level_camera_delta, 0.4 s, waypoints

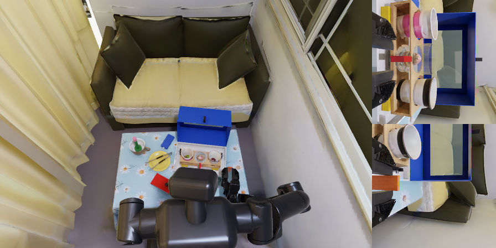R 269 1270 502, 11 28 95, 99 1 -11, 25. L 90 1320 490, 13 13 98, 99 0 -13, 34. Camera 1392, 1 84 55, 100 -1 0

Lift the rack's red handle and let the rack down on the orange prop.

R500499500500500500485 L503505545500499499500
